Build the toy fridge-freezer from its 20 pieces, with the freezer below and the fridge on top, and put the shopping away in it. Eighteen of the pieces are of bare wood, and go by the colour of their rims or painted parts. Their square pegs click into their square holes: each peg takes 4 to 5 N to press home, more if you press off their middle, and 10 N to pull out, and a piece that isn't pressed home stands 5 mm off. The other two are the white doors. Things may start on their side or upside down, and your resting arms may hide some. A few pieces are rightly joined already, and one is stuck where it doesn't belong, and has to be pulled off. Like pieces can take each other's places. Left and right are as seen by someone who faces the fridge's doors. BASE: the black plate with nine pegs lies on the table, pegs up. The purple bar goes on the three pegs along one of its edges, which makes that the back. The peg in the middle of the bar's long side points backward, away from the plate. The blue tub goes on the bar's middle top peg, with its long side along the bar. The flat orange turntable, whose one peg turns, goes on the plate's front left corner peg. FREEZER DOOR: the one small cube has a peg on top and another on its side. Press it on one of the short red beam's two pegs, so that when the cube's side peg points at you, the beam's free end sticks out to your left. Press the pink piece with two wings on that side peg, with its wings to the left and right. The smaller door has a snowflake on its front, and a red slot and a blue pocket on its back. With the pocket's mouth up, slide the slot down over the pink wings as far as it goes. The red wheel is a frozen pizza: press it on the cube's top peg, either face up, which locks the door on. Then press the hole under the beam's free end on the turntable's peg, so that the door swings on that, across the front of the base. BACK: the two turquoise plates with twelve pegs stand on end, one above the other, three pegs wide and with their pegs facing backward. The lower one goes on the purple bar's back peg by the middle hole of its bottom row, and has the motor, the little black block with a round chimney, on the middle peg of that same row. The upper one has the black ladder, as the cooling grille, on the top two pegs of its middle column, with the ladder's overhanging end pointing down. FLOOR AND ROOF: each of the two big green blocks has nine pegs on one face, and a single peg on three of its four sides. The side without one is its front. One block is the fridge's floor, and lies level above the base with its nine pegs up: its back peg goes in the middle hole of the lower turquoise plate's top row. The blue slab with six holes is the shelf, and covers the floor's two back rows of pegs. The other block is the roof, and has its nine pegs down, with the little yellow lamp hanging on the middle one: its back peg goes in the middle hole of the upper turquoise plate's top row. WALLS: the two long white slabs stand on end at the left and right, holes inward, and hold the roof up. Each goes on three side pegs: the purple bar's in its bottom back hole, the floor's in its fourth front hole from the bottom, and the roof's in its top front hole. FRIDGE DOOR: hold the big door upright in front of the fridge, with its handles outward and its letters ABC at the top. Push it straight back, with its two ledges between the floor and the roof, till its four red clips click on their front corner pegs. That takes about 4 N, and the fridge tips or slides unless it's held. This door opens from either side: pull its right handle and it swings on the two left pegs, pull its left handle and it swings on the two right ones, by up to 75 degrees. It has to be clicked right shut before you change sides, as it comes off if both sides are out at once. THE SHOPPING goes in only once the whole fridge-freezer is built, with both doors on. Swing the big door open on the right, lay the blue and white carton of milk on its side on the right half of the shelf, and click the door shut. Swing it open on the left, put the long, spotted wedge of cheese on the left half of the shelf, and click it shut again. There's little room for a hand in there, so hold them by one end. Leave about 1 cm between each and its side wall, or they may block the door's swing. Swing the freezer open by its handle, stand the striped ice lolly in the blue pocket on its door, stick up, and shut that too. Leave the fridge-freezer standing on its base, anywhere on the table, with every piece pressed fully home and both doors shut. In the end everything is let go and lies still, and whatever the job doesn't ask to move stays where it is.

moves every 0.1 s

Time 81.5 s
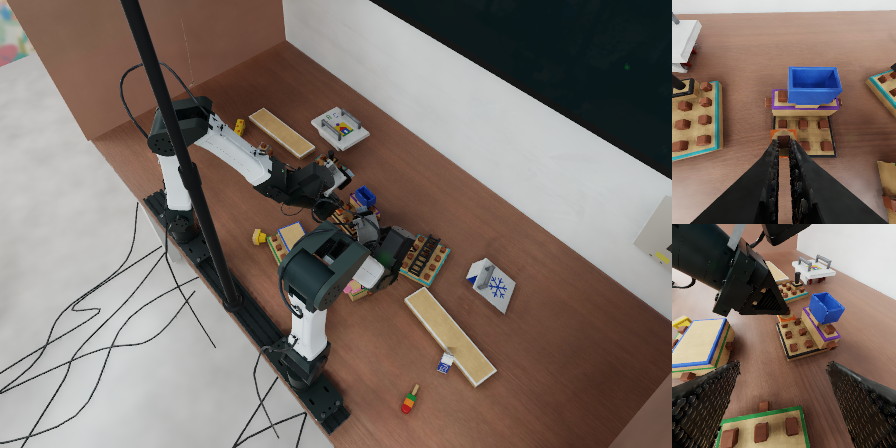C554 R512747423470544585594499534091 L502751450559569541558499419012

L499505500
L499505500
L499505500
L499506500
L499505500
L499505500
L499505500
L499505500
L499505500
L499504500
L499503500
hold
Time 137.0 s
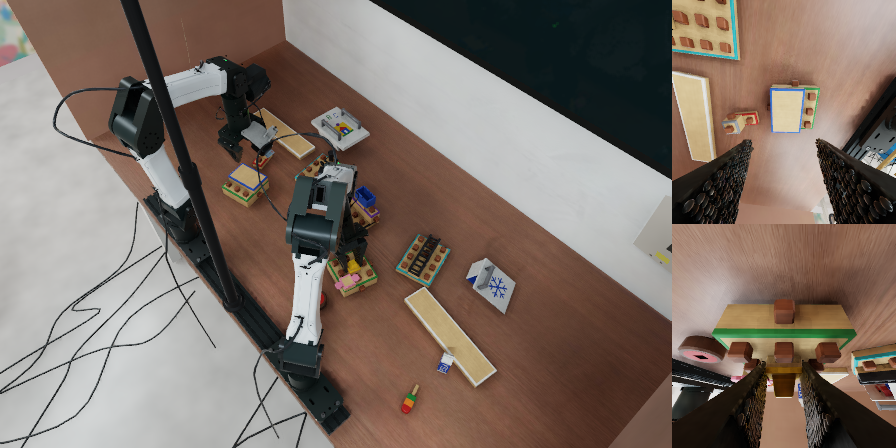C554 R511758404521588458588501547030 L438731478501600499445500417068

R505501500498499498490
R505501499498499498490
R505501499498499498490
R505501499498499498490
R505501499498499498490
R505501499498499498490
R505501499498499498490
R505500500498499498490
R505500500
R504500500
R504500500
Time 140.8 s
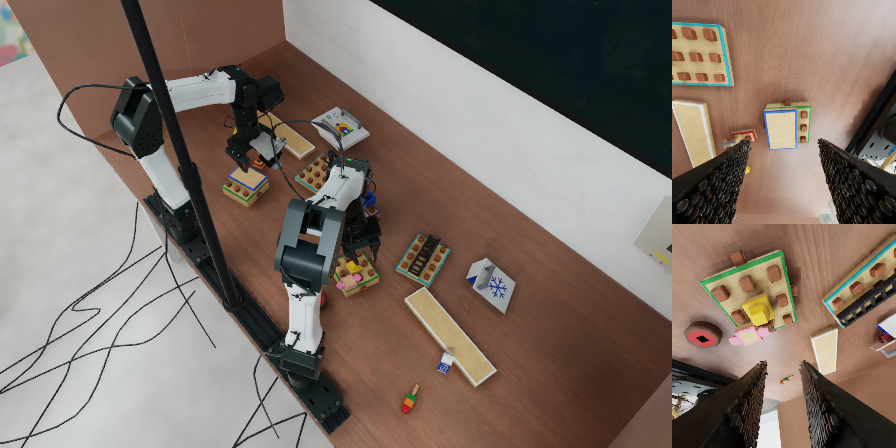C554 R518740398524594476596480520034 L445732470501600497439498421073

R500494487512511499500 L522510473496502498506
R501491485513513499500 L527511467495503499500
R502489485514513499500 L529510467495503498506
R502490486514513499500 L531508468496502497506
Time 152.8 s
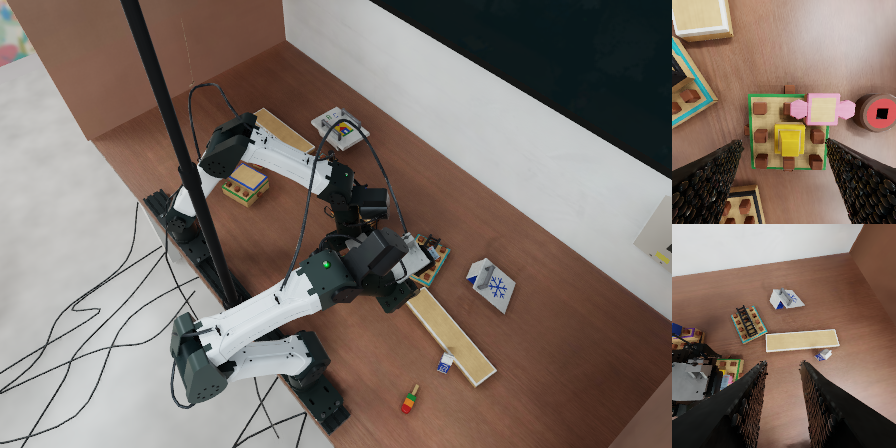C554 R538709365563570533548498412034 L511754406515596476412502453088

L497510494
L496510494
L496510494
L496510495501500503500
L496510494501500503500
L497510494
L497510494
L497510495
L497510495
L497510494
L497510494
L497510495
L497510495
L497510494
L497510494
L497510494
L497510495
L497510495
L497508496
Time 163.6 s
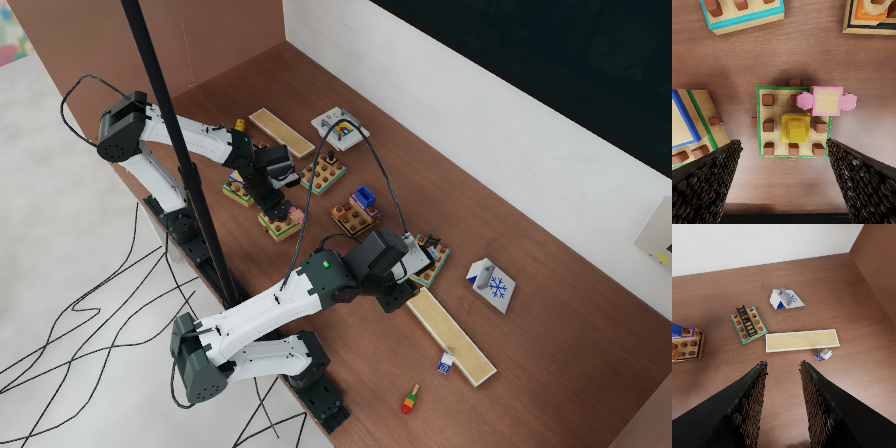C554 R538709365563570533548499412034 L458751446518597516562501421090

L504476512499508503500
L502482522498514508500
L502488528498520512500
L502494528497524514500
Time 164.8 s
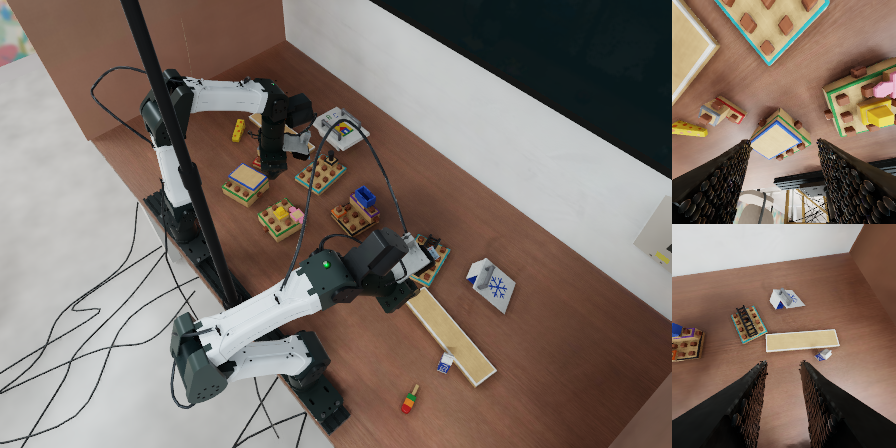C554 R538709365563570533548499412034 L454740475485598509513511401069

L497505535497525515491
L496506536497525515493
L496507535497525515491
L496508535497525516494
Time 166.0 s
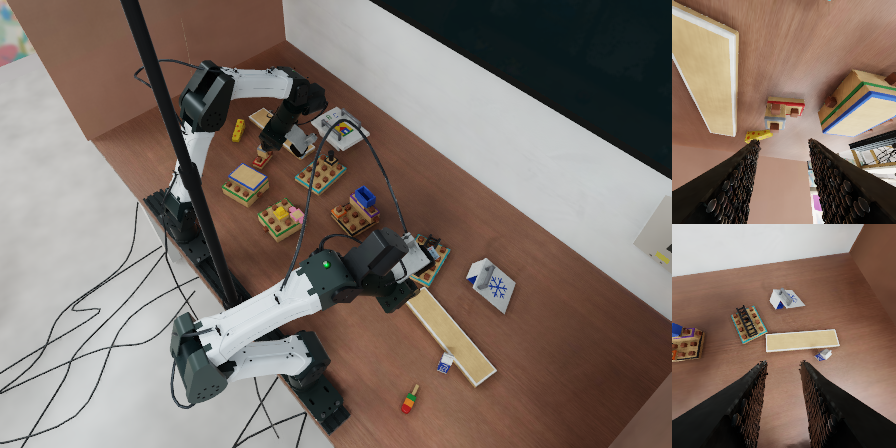C554 R538709365563570533548499412034 L451744501458588521459502409052

L498511509498506504500
L499512509499504503500
L497514508499503503500
L496516507498503503500
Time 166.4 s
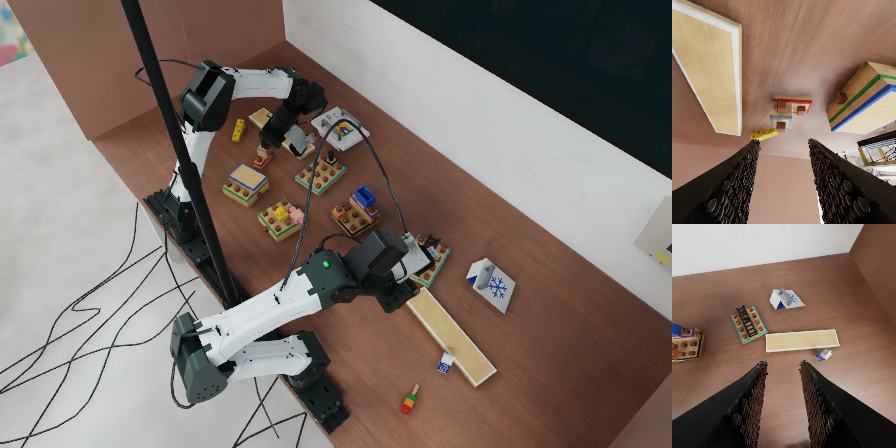C554 R538709365563570533548499412034 L450744504458588524456503410052

L495517505497503503500
L493519503497503503500
L493518500496502504500
L494516498496502504500
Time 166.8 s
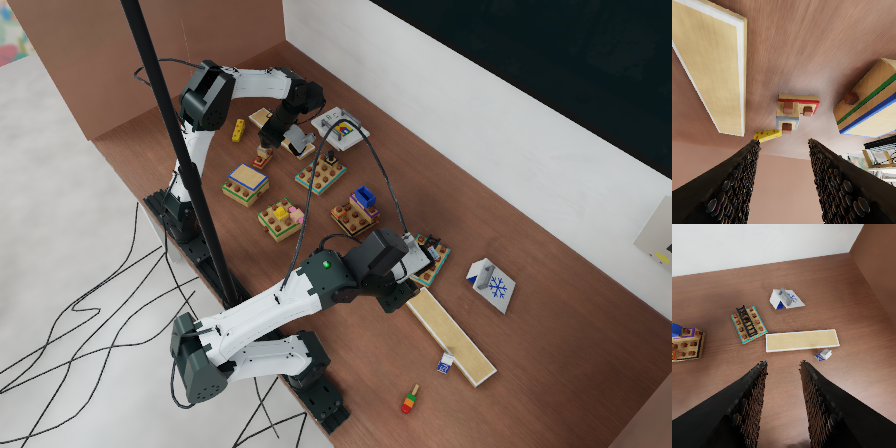C554 R538709365563570533548499412034 L450746506459587525455504411052

L495514497496502504500
L496514497496501503500
L496514497496501503500
L496514497496501503500
L496514497496501503500
L496514497496501503500
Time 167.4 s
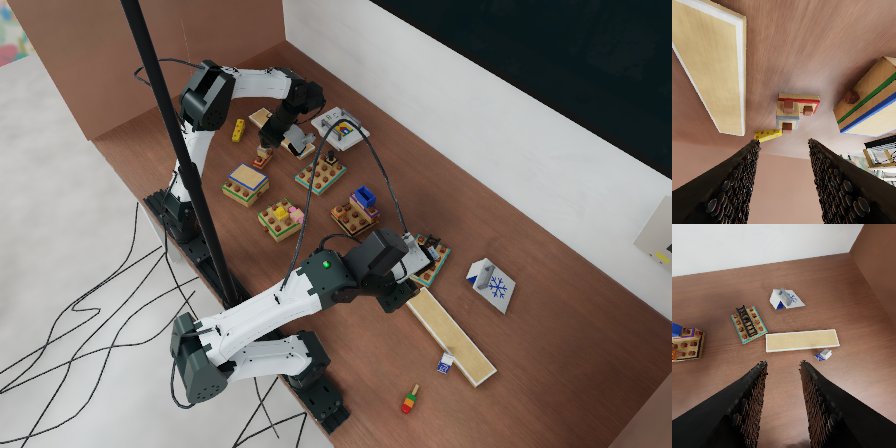C554 R538709365563570533548499412034 L450746506458587525454504411052

L496514497496501503500
L497512497496501503500
L498508498
L499503499
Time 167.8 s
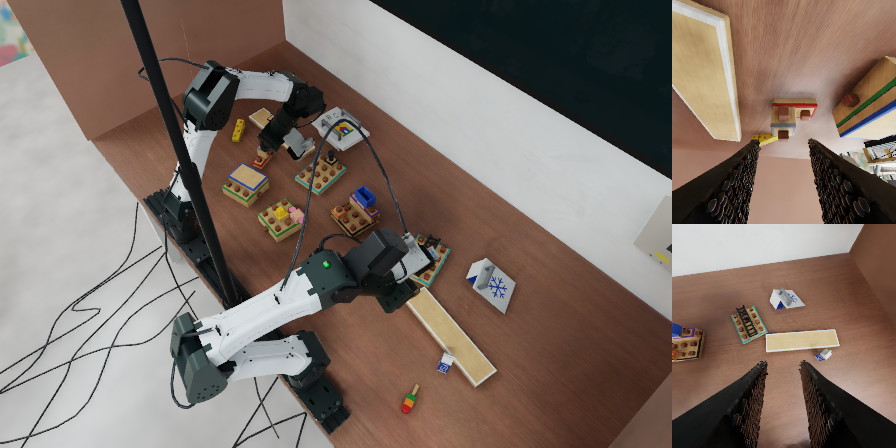C554 R538709365563570533548499412034 L449749505456587523453500412052

hold
hold
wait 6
L499506502
L497511505
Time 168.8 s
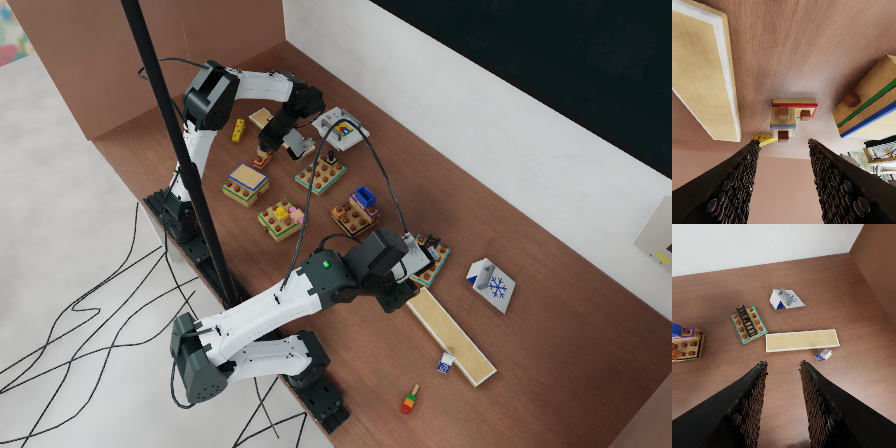C554 R538709365563570533548499412034 L448750506456587523453500412052

L494515505
L493514504
L495511502
L497508502
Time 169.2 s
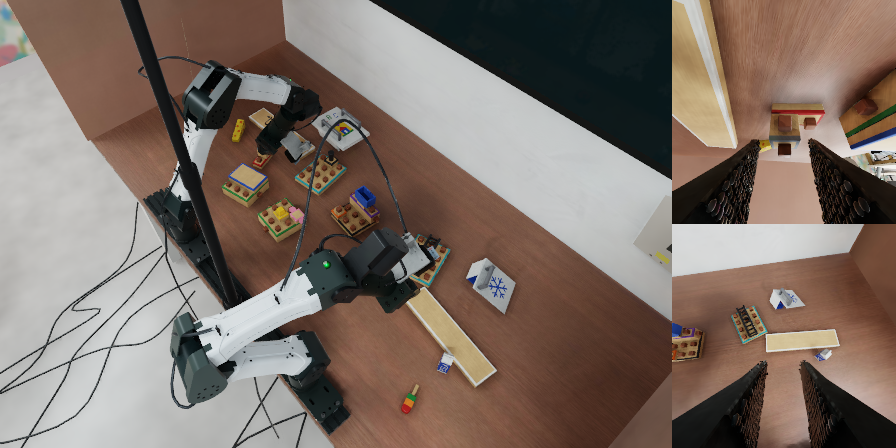C554 R538709365563570533548499412034 L446754507456587522454499411052

L497508502
L497507502
L497507502
L497506502
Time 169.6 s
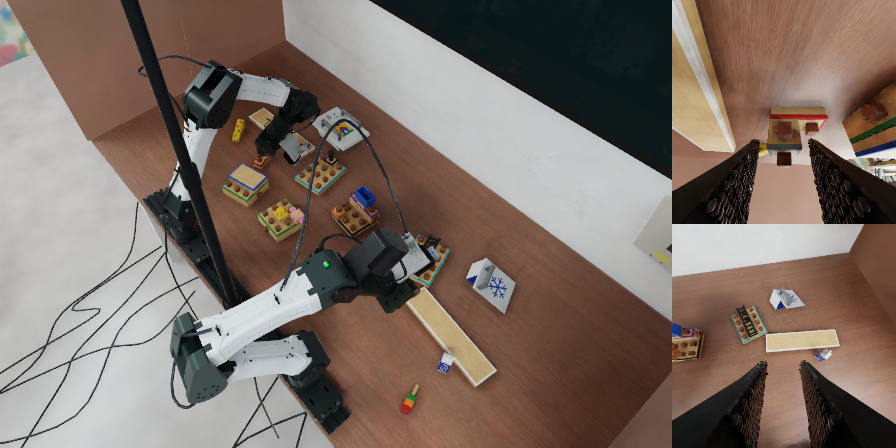C554 R538709365563570533548499412034 L445756507456587522454499411052

L498505502
L498504502
L499502502
hold
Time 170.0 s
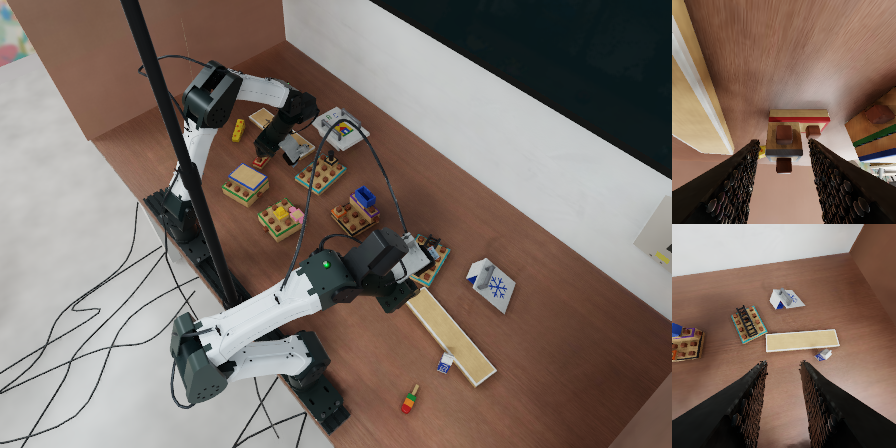C554 R538709365563570533548499412034 L445757508456587522454499411052

hold
hold
hold
L501500500501500500460
L502500500501500500460
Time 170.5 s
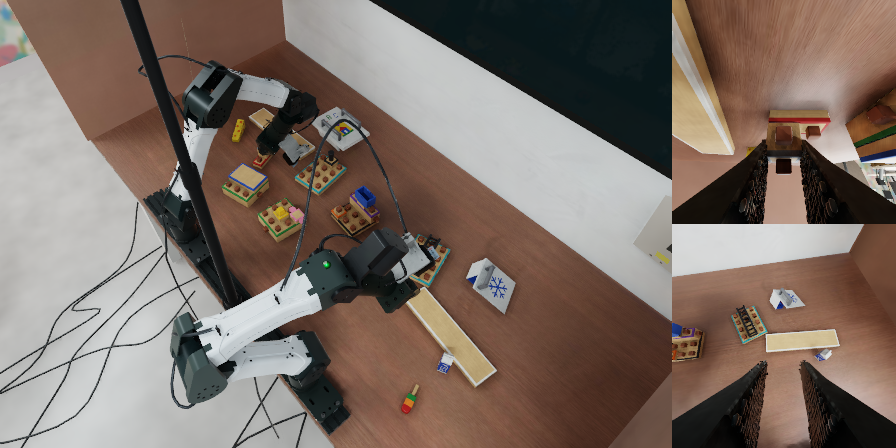C554 R538709365563570533548499412034 L445758508456587522453499412031

L502500499500500500469
L502500499500500500471
L502500500500500500471
L502500500501500500471
L502500500
L502500499
L502500499
L502500499
L502500500
L502500500
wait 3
L502487502501499499490
L503473504502499498490
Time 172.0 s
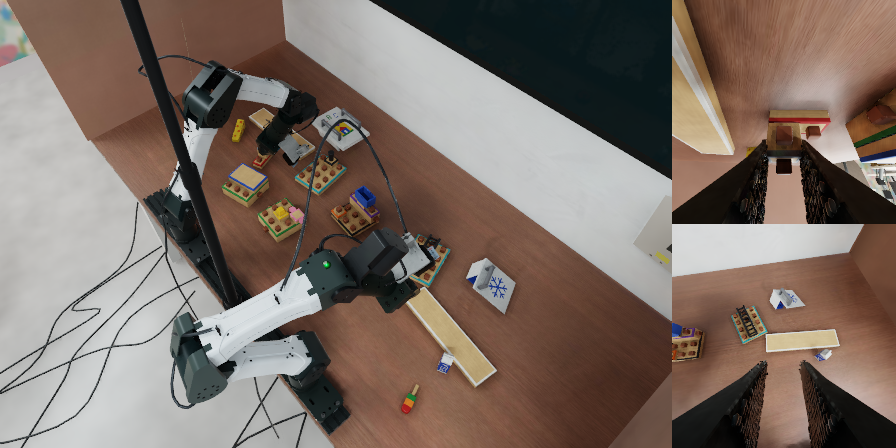C554 R538709365563570533548499412034 L444757507456587521453498412031

L509462500503499495490
L516453496504498491490
L523452486504496485490
L531454477504494480490
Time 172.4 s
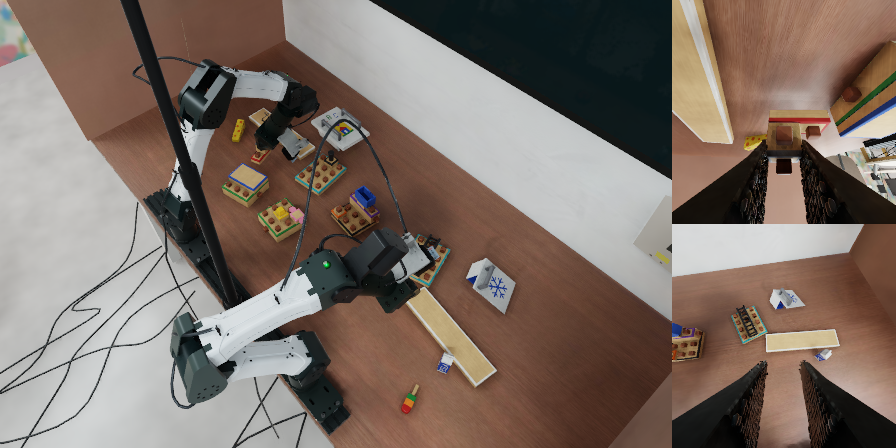C554 R538709365563570533548499412034 L446749504457588520455499411031

L531461473503494480490
L532467469501492478490
L532471466500492478490
L527475467499492480490
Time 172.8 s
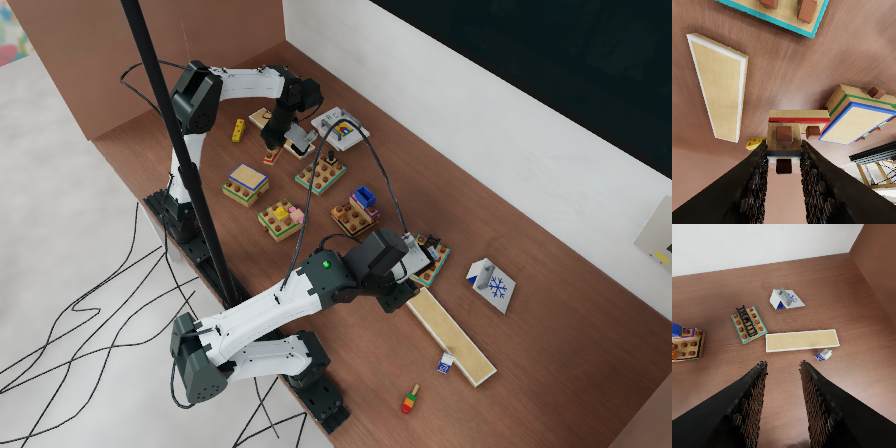C554 R538709365563570533548499412034 L455741496473594520460508409031

L528478464498492479490
L528479462497491478490
L526480465497492480490
L528480464497492479490
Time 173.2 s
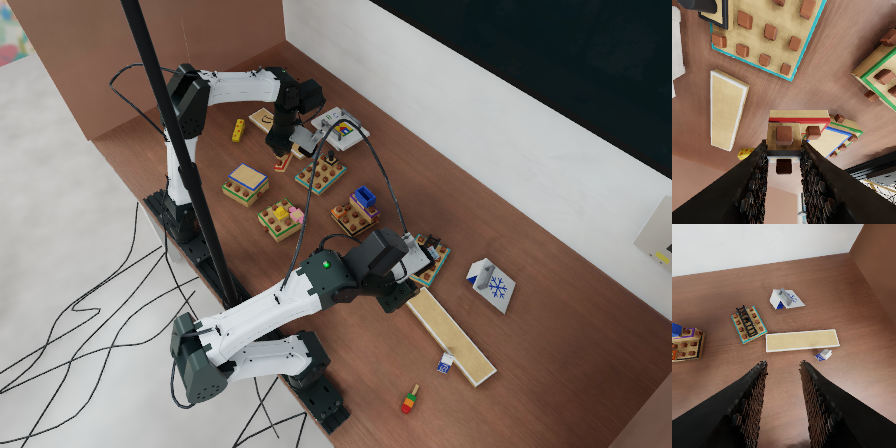C554 R538709365563570533548499412034 L462738486487598517468512406031

L530481463497491478490
L526482466497492481490
L527482464497491480490
L528484463497491478490
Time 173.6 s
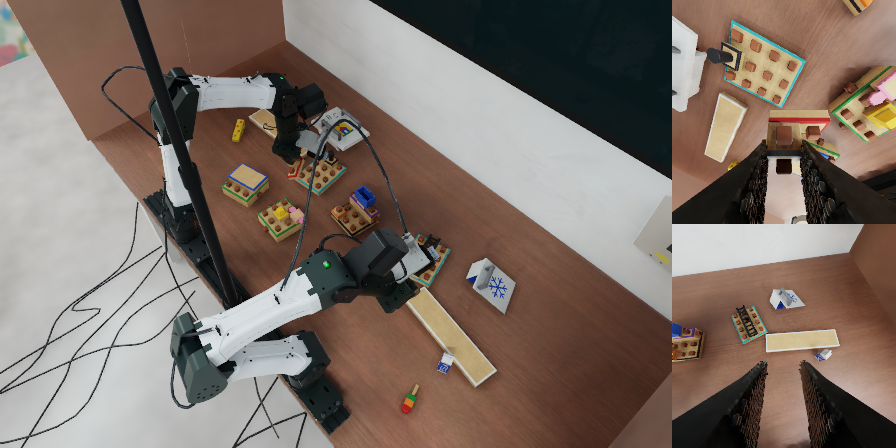C554 R538709365563570533548499412034 L470736477503599516476517404031

L524485465496492481490
L524485464495492481490
L526486463496491479490
L522487465496492482490
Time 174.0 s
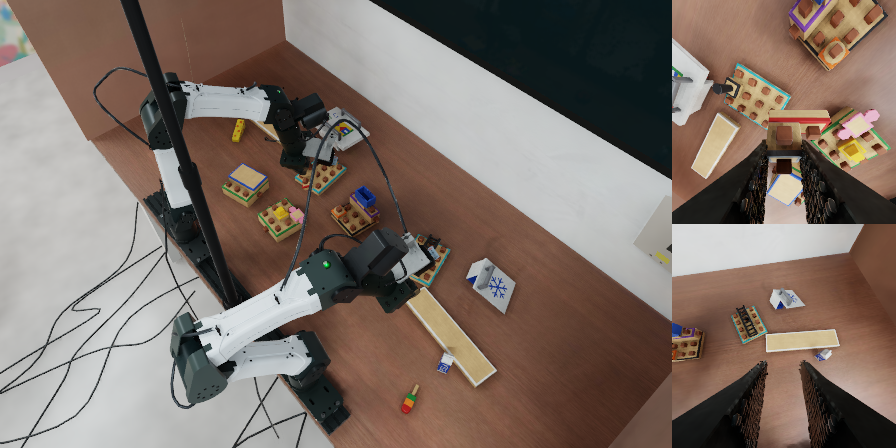C554 R538709365563570533548499412034 L478736467519597516485519403031

L522488464495492482490
L525489464495491480490
L521490467495492482490
L520491466494492482490
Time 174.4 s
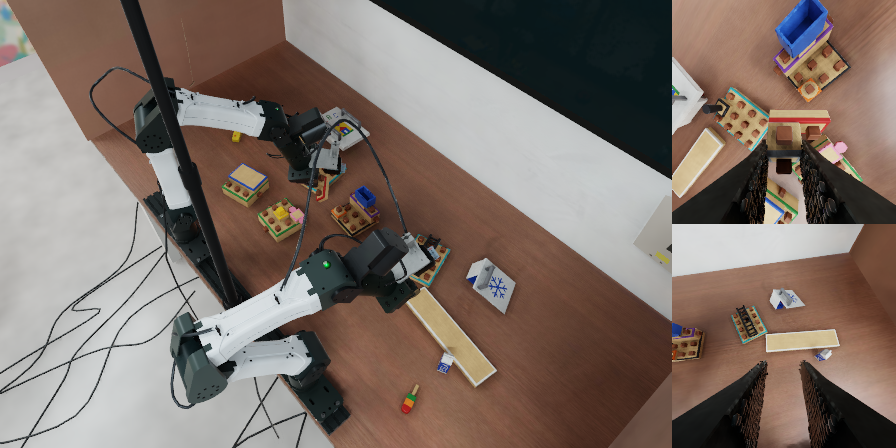C554 R538709365563570533548499412034 L486737458535592516494519402031

L523492466495491480490
L519492468495492483490
L517496469495491485490
L520498471496490484490
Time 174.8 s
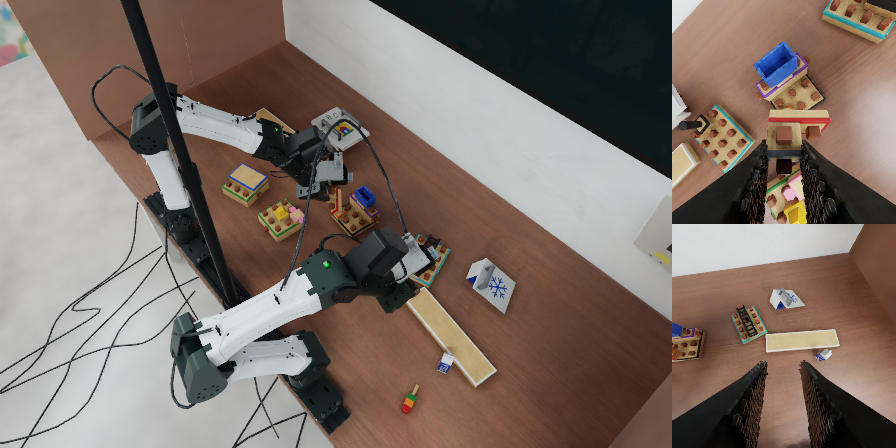C554 R538709365563570533548499412034 L495739447549586515503516401031

L519499473497491485490
L518502472497491485490
L520506472497490485490
L516509474497491488490
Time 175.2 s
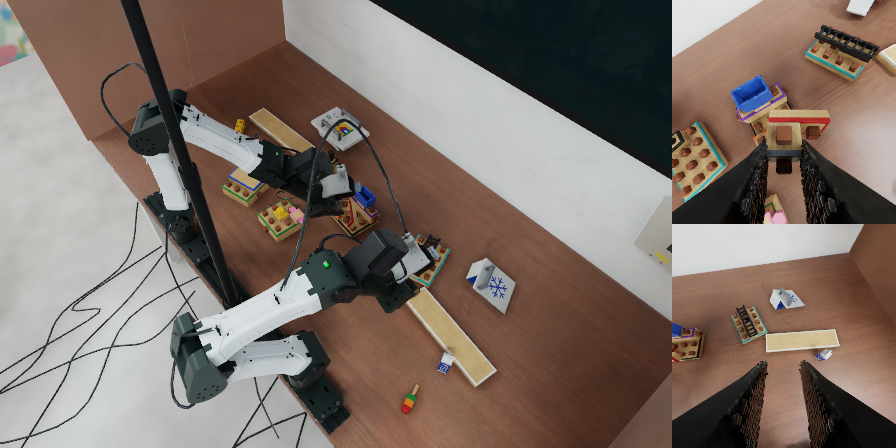C554 R538709365563570533548499412034 L503741437563575517511513401031

L515513475497490488490
L518512475497490486490
L515511478497491488490
L514514479498491489490
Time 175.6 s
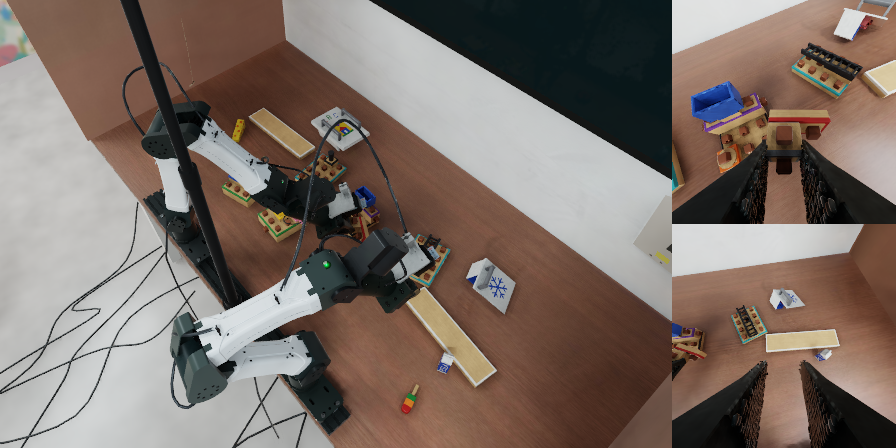C554 R538709365563570533548499412034 L510746428573566519519508402031

L517514478498490487490
L515514479498491488490
L513516481498492490490
L514514485498492490490
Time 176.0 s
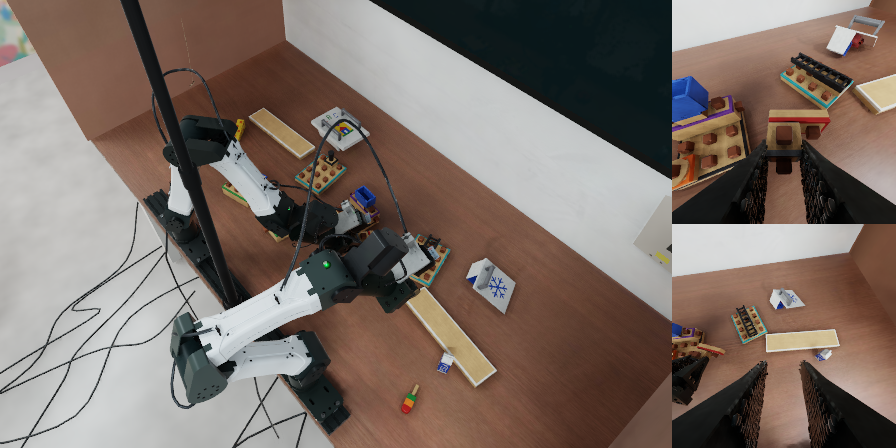C554 R538709365563570533548499412034 L516753420579556523526503403031

L515512485498493490490
L515507486498494490490
L513497490499495492490
L511495494499497494490
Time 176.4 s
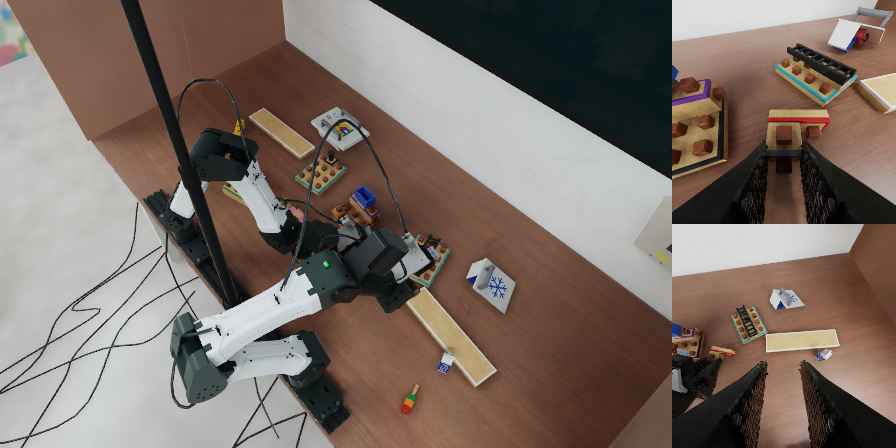C554 R538709365563570533548499412034 L518760417581552527530502405031

L509494496499498494490
L508497496499498495490
L506499496499499497490
L505499495
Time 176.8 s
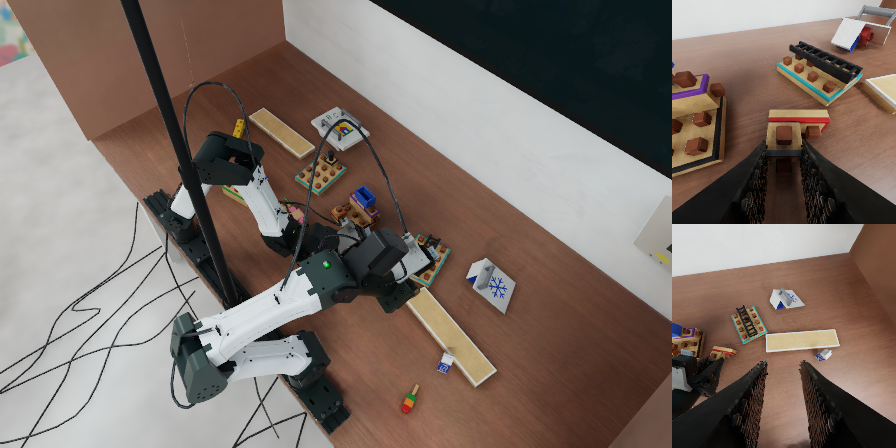C554 R538709365563570533548499412034 L518762417581551528532501405031

L506498494499500497490
L505500494
L504501495
L503501495
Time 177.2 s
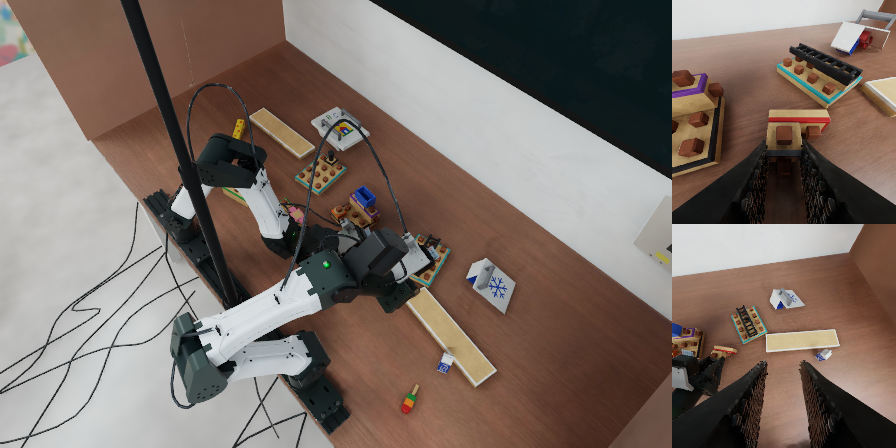C554 R538709365563570533548499412034 L519763417582549528533500405031

L503500495
L503500495
L502500495
L502500495
L502500495
L503500495
L502500495
L502500495
L503500495
L503500495
L502500495
L502500495
L502500495
L502500495
L502500495
L503500495
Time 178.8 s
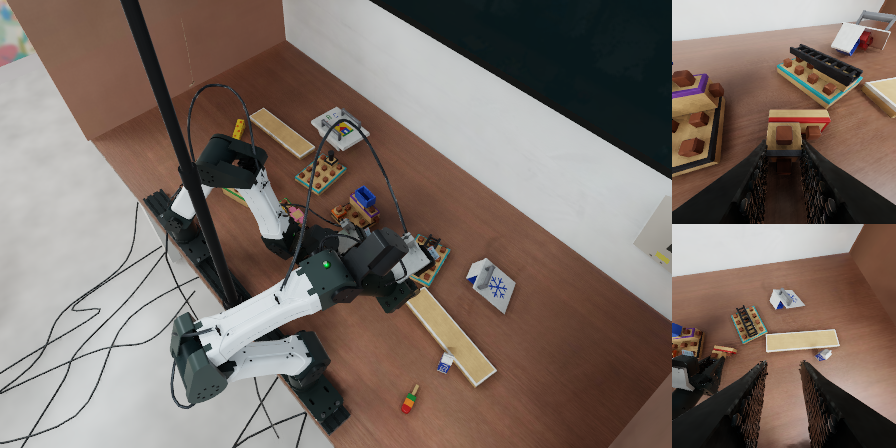C554 R538709365563570533548499412034 L519763417582549529533500406031

L503500495
L502500496
L501500497
L501500497
L501500497
L501500497
L501500497
L501500497
L500498497499501500514
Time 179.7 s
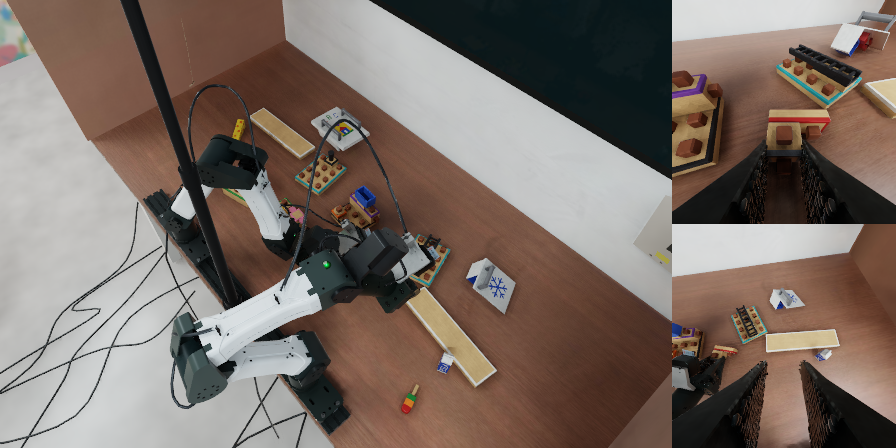C554 R538709365563570533548499412034 L519763417583548529533500406031

L499497497499500500507
L499497497499500500505
L501494500
L502493503
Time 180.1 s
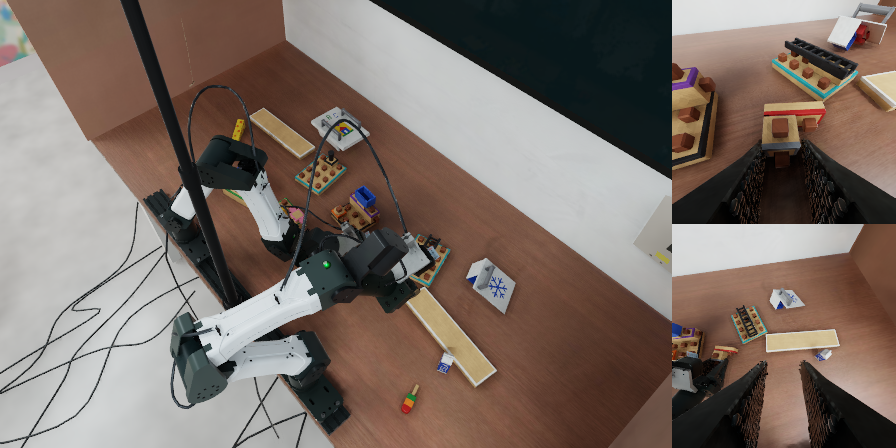C554 R538709365563570533548499412034 L518764415582550527532500405038

L502492503
L502492503
L502492503
L502492503
L502492503
L502492503
L502492503
L502492503
L502492503
L502493503
L502493502
L502493502
L502493503
L502493502
L502493503
L502493503
L502493502
L502493502
L502493503
L502493503
L502493503
L502493502
L496486501
R501500500 L491480500501499499500
L485474500499498500500
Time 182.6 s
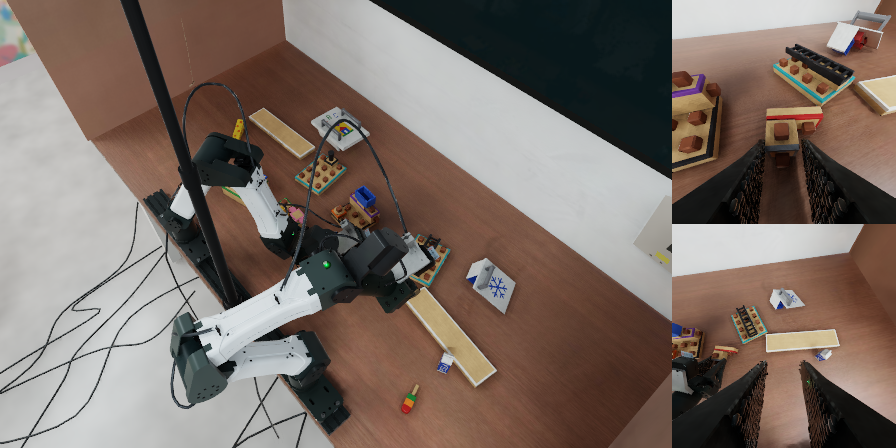C554 R538709365563570533548499412034 L518760415582550528532500405038

L481475499498497500500
R505504514501494500504 L481481503494494501500
R509508528502489500500 L481487508492490502500
R510515538502485502500 L482491512489488502500
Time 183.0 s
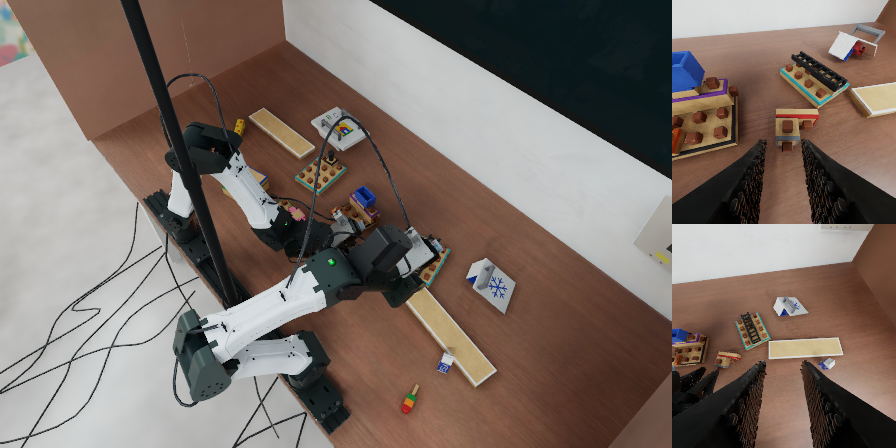C554 R542708370564567538552500414037 L513754415579554529537496407038

R503517529501487504500 L488493509491490500500
R500518530501486503505 L489493509490489500500
R501516535503485501505 L487494511489488502500
R501516539503483501500 L489490511488488501500
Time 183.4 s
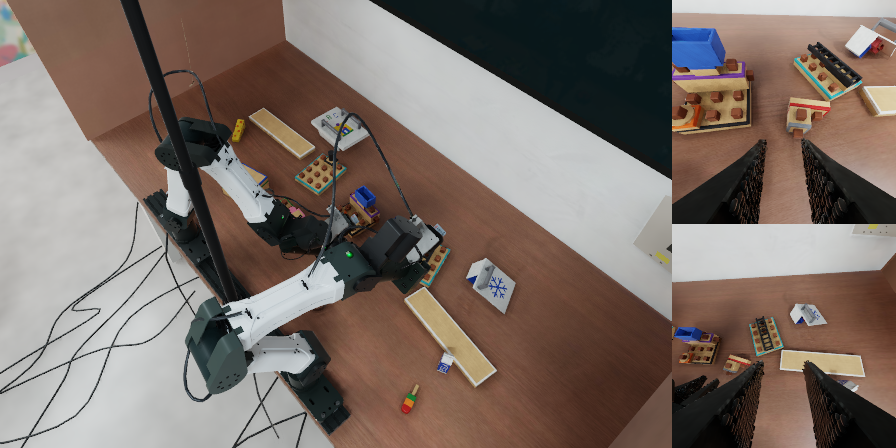C554 R545711381558565549563502422041 L507754417572561532546491412038

R497520539503482502500 L492485511486486499500
R494523541503481502500 L492485512485485499500
R492523538502482502500 L492487510486486499500
R489521538503481502508 L492488510485486499493
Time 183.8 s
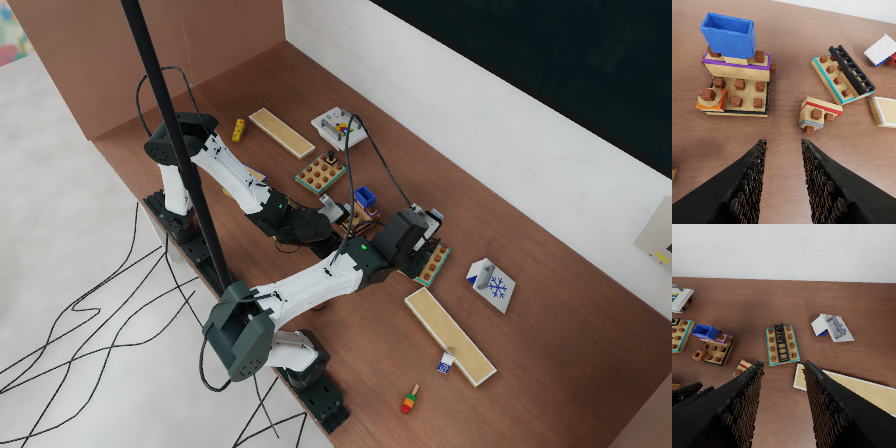C554 R546716395548563561575505435043 L502751421565568534559484421036

R487522539503481501508 L491489510485486500493
R486522535503482502500 L492489510485487500500
R483524534502482502500 L492489509485487500500
R481525535503481501500 L491489510484486500500
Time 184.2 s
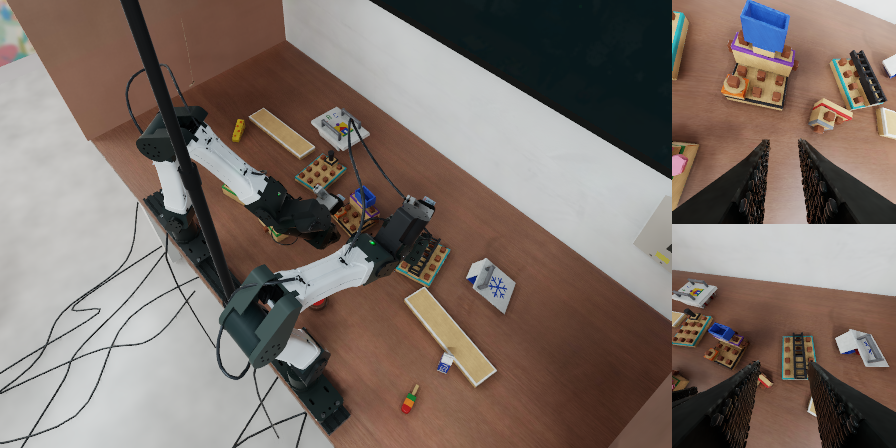C554 R544721407538559572586507449049 L498749424557575534570478432032

R480523531503482501500 L492490508486487500500
R476526529502481502500 L491490508485487500492
R474525531503480501500 L490490509485486501492
R475524527503482501500 L491491509486488501500
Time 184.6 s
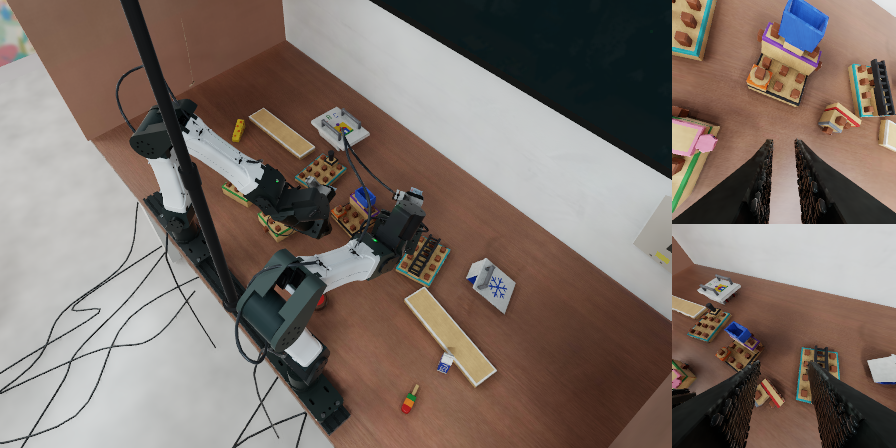C554 R539726419525554580594508466049 L493747428549581531579473445024

R471526525502481502500 L492490508486487501495
R468526525503480502500 L489491508485487502495
R470524522503482501500 L491491507486488501500
R466526519503482502500 L491490507486487500495
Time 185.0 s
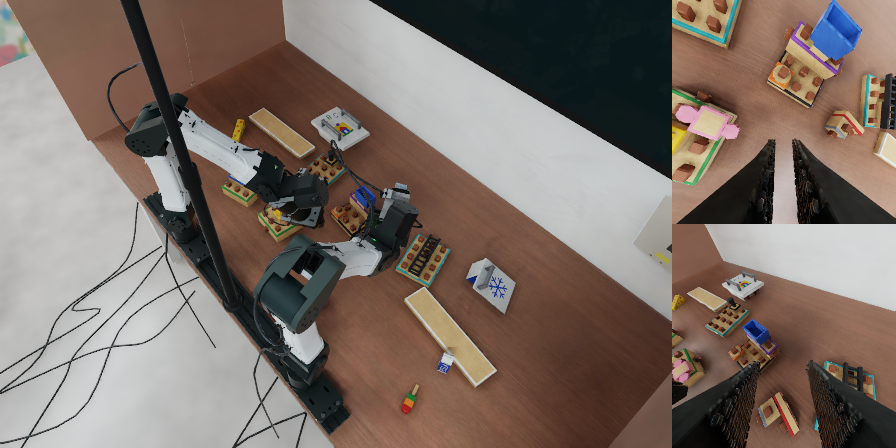C554 R533731427512550586598509481049 L489746430542586528586472458020

R463526519503481501500 L489491507485486502495
R466524515502482502500 L490492507487488501500
R463526512502482502500 L491491507486488501495
R460524512504481501500 L488491507485487502500
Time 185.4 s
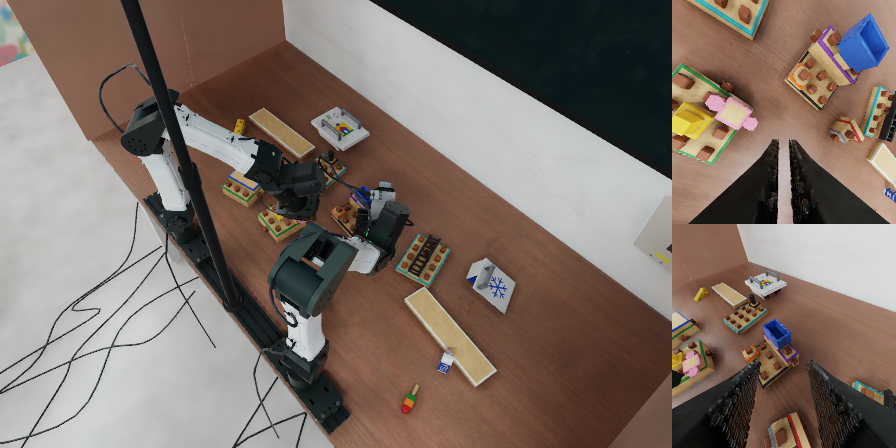C554 R523737434496544590600508500049 L484744434534592521593472475012

R462524509503482501500 L490492507487488502500
R460526506502481502500 L490492506486488501500
R458525505503481501500 L488492507485487502500
R460523503503482501500 L489492506487489502500
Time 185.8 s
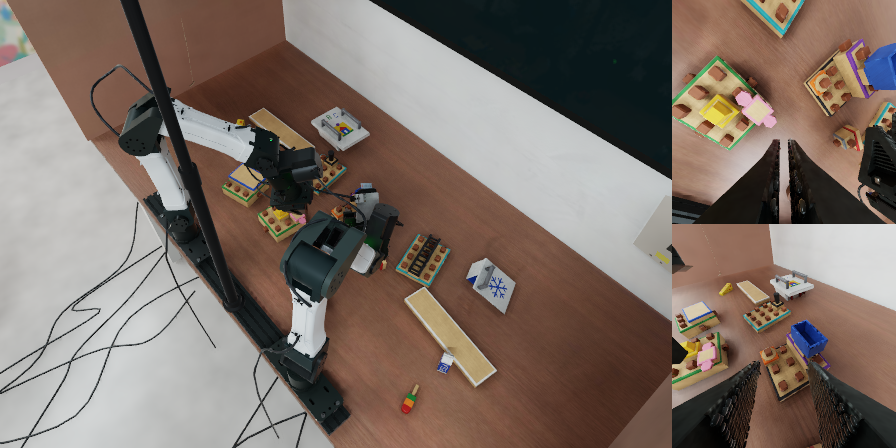C554 R512742439481539590598506518049 L478742437527595514596474492011

R458524499502482501500 L491491505487488501500
R456523497503481501500 L489491506486488502500
R459521496503482501500 L489491506487489502500
R458523492503482502500 L490491506487488502490
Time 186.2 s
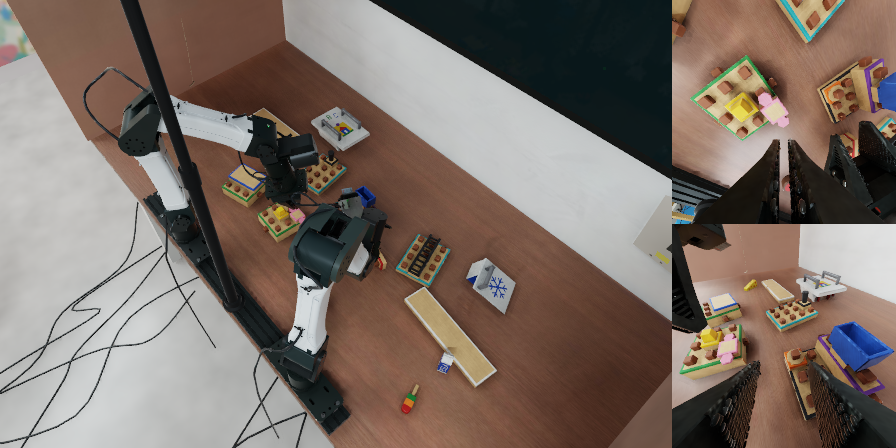C554 R501747440466534588594503535049 L474740440521598506597479507006

R456522490504481501500 L489491506486488502490
R458522489502482502500 L490492506487489501500
R458521486502482502500 L490492505487489501500
R460518485503483501500 L490492504487489502500
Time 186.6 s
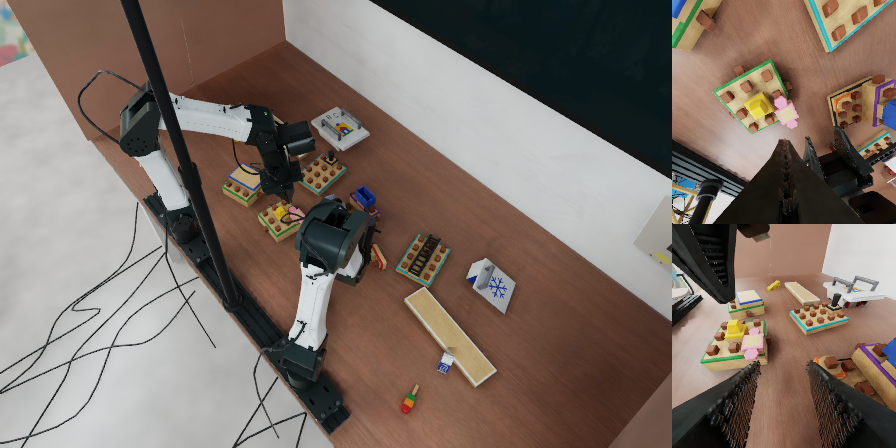C554 R489752439452528583587500550049 L469739444516599497596485522000

R461518484502483501500 L491493505487489502500
R471515486501487501500 L495495503490492501500
R483510489500492501500 L493496503489492502500
R490507491499495501500 L490497504488490503500
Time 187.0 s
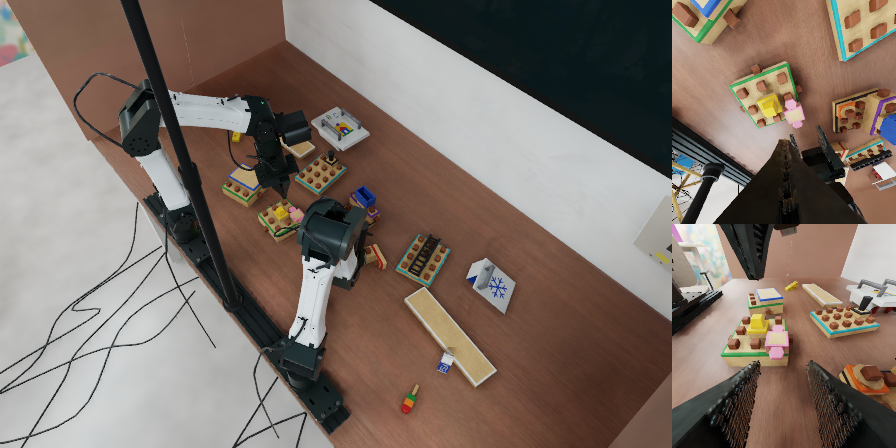C554 R482754437443526578581499559049 L466737446514598489594490533000

R492506492499497501500 L490498505488490503500
R493506493499497501500 L495499502490493502500
R493506493498497501500 L498504499492495502500
R494505494498498501500 L499508497493496501500
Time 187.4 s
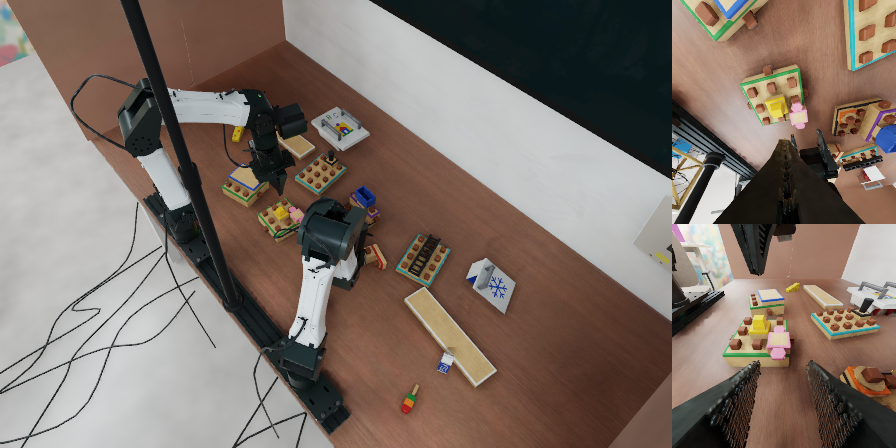C554 R482754437443525578580498559049 L464736447514598483591494540000

R494505494 L498510497494496502500
R494504495 L496513496494496503500
R494503495499498501500 L494516496494496503500
R495502495 L493517496494497503500
